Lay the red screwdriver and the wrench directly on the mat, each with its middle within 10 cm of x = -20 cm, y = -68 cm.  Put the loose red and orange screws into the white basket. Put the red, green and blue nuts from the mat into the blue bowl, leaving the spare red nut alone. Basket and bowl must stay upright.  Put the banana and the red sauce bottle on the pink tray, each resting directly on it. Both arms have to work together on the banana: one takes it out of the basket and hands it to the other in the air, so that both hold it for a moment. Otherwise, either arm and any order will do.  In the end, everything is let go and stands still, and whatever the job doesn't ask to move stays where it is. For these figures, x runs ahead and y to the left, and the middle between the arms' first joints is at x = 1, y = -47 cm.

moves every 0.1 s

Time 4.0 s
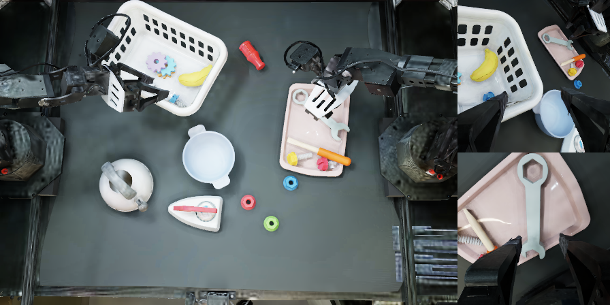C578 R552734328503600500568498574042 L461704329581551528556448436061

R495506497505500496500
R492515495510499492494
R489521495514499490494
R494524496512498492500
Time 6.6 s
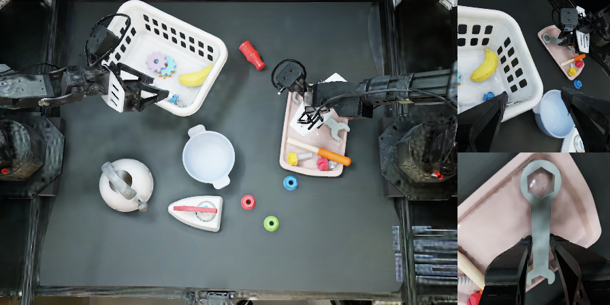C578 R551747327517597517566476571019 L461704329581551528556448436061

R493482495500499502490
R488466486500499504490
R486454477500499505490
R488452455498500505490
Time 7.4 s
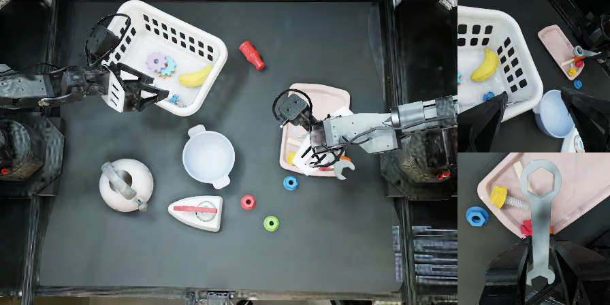C578 R548729298510599511569485571019 L461704329581551528556448436061

R510516429495500504490
R511521431495500505490
R511523431495500505490
R509522430495500505490
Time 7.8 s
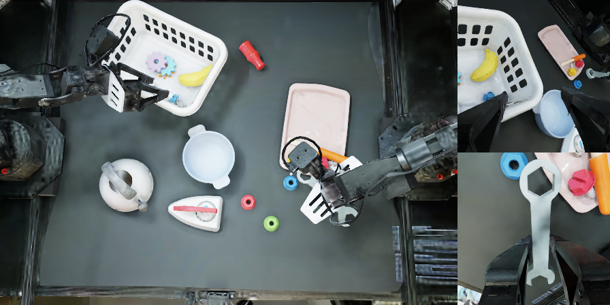C578 R550736273504600505571494571019 L461704329581551528556448436061

R508520428494499506490
R508523440495499505490
R506526450496499505490
R505522471498499503490
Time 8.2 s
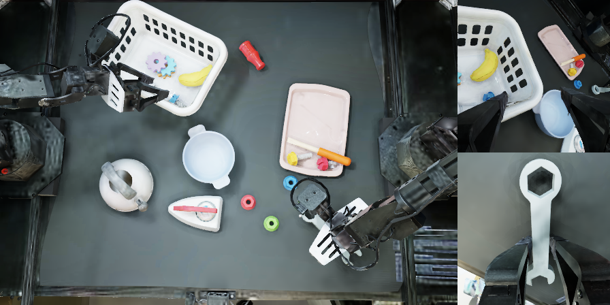C578 R553745254499600501570500571019 L461704329581551528556448436061

R503516485
R501508494499500501518
R502504499500500500518
R503501500500500500514
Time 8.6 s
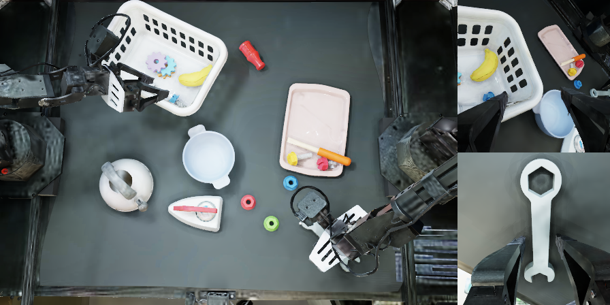C578 R553748252498600500570502571035 L461704329581551528556448436061

R503500500
R503500500
R503500500
R503500500
R502500500
R503500500
R503500500
R503500500
R502500500
R503500500
R503500501
R503500500
R503500500
R503500500
R503500501
R498490499499501500500 L498500506499498502500
R492479497498502501500 L497500513499496503500
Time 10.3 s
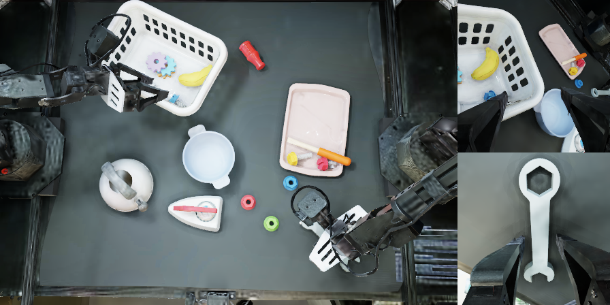C578 R553747252498600500571501570036 L460705329580553528557448436061

R478472497498507501500 L491499527498492507500
R467471500498511501500 L486499539496488510500
R449474507499517500520 L475499550494484515500
R436477511498522500520 L465499556493481517500
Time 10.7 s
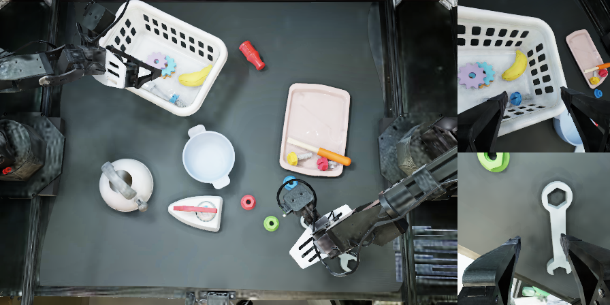C578 R541739253499600499580501559050 L453706343566566536573454449061

R435481518498523499510 L456496556492479518500
R440482521498522499500 L450495553491479518500
R457486517499516500500 L450492543491480516500
R470488511499510501500 L452491535491482514500
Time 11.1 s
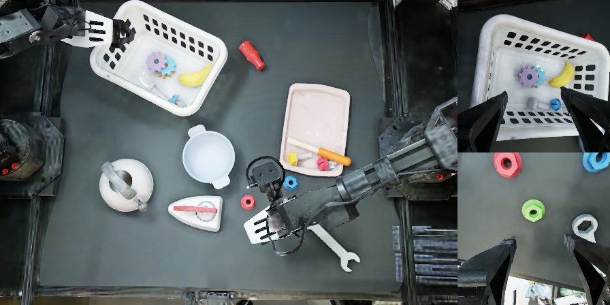C578 R522735260500600499592500539055 L436705360541582541591467474061

R485492503499504501500 L465491523494487510500
R494495500 L476492516496491506500
R497495499 L489494508498496503500
R497495499 L495495505
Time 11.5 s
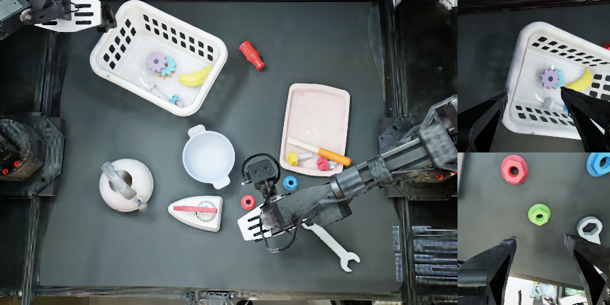C578 R520735261501600499593500537055 L428704364530587540595473485061

R497495498 L499497503
R497494498 L500496503
R497494498 L500496503
R497494498 L500496503
R497494498 L500497503
R497495499 L500497504
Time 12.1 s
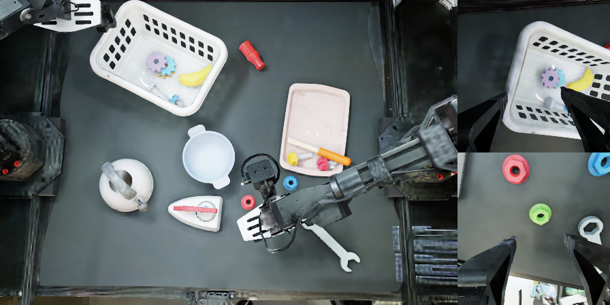C578 R520734260500600498593500537055 L428704364530587540595474486061

R499496499 L500496503
R499496499 L500496503
R499496499 L500496503
R499496500 L500496503
R499496499 L500496504
R499496499 L500496503
R499496499 L500497503
R499496499 L499496503
R499496499 L500496503
R499497499 L500496503
R498496499 L500496503
R500497499 L500496503
R499495500 L500496503
R499497499 L500496503
R500497500 L500496503
R500496500 L500496503
R499496499 L500496503
R499496499 L500496503
R502507500501500500500 L500496503
R505517501501500499500 L500496503
R508533502 L500496503
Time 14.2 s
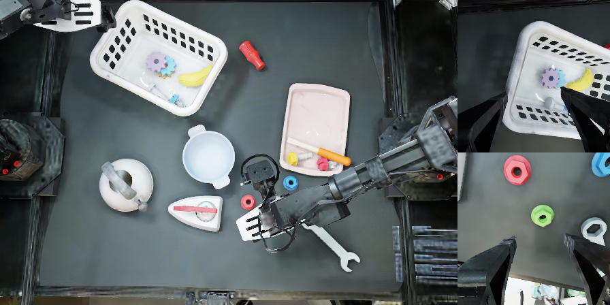C578 R519737260500600498593501536055 L428704364530587540595474486061

R510545503502499498500 L500496503
R508536501 L500496503
R507523501 L500496503
R506511500501499499460 L500496503
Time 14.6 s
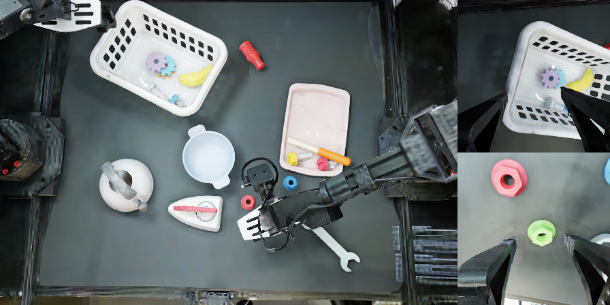C578 R520747261500600499593500536048 L428704364530587540595474486061

R505507500501499499460 L500496503
R506504500501499499460 L500496503
R506503500501499499477 L500496504
R506504500501499498478 L500496503
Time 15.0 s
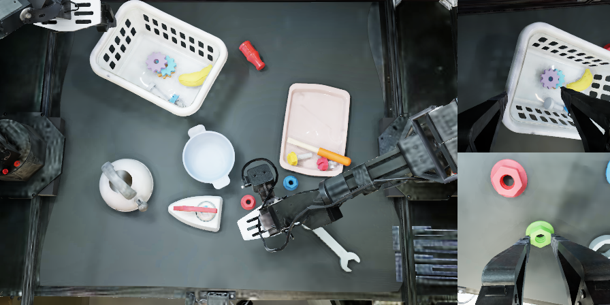C578 R520747261500600499593500536023 L428703364530587540595474486061

R506504500501499499478 L499498502
R505503500 L500497502
R506503500 L499498502
R506504500 L500498502
R506503500 L500497502
R506503500 L500497502
R507504500 L500498502
R506503500 L499498502
R506503500 L500497502
R506504500 L500497502
R505503500 L500498502
R507504500 L500498502
R506504500 L500498502
R497491503500499501490 L500498502
R488479506499500503490 L500497502
R474459515498499505490 L499498502
R466444522498498507490 L500498502
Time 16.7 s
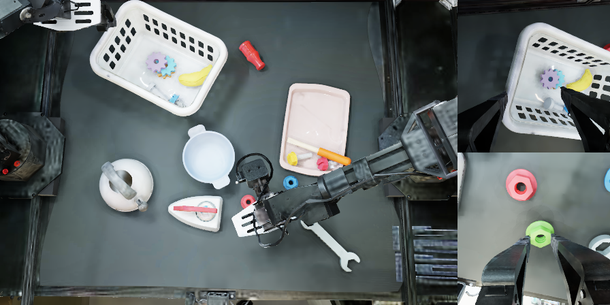C578 R515740264498600498593502537023 L428703364530587540595473486061

R459444533498498508490 L500498502
R456450540499498509490 L500498502
R455461548499498509490 L500498502
R457468552500497509490 L499498502
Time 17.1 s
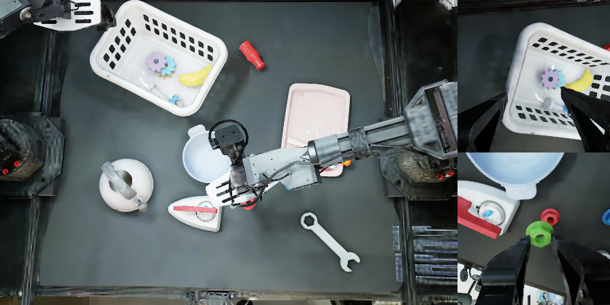C578 R500726278489599497591511541023 L428703364530587540595473486061

R459481552501497509490 L500498502
R462494551502498508490 L500498502
R467513541502498506490 L500498502
R471527532502498505490 L500498502
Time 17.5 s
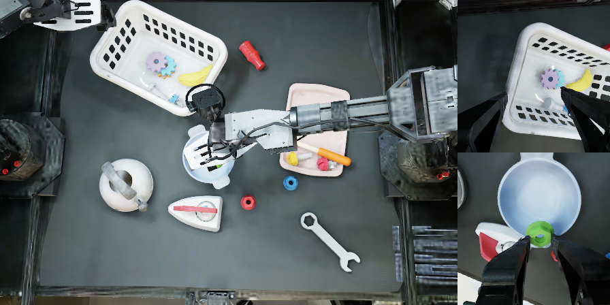C578 R488726295482598498589517543023 L428703364530587540595473486061

R480537516501499503490 L500498502
R488542506501499501490 L499498501
R490535500
R492529498
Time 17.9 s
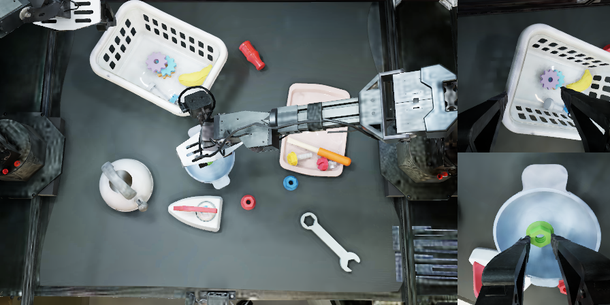C578 R483740298481598499589518543023 L428703364530587540595473486061

R495519499
R495511498
R496504499500499502514
R496499498500498502512
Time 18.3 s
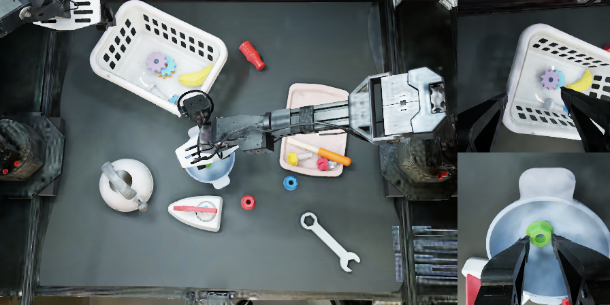C578 R482744298481598499588518543029 L428703364530587540595474486061

R498498498500499502509
R499498498
R499498498
R500498498
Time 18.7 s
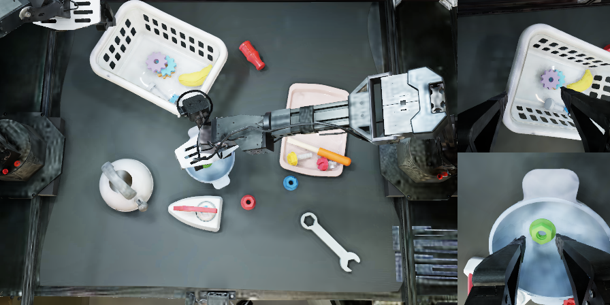C578 R481744298480598499588519543034 L428703365530587540595474486061

R500498498
R500498498
R500498498
R501498498
R500498499
R500498498
R501499498
hold
R501499499
R502499499
R501499499
R501499499
R501499498
R502499498
R502499499
R501499499
hold
R501499499
R502489498
R503480499500499502500
R504464499
R505450499500499503500
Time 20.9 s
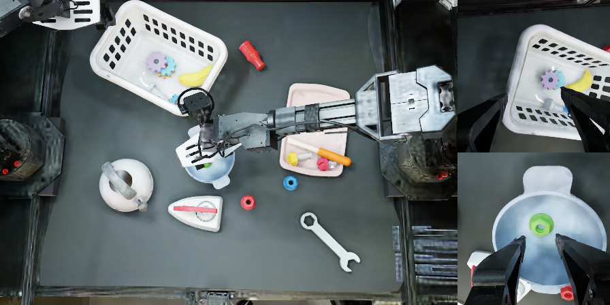C578 R483739298480598499588518544034 L428703365530586540595473486061

R513451492501497501500
R518454485502495500500
R524467471504490498522
R530480461505487496522
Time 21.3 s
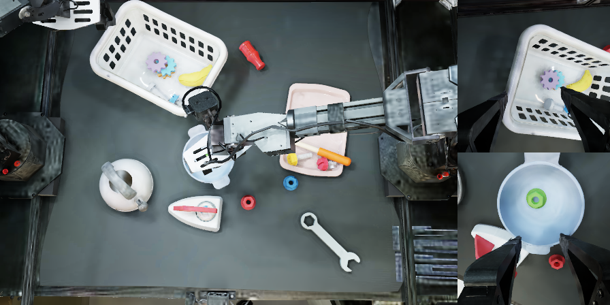C578 R489727292482598500585515550049 L428703365530586540595473486061

R538493454506483495512
R543500451508481494500
R541508458508482495500
R538516466507484496500
